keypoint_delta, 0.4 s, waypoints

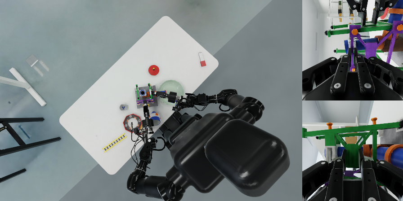R 1 1045 158, -97 4 22, 5 100 1, 24. L -47 1000 90, -13 9 99, 1 100 -9, 8. Camera 1173, -1 99 10, 100 1 0

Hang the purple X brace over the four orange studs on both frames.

R500499500499491500501512500 L500501499500514498500493501
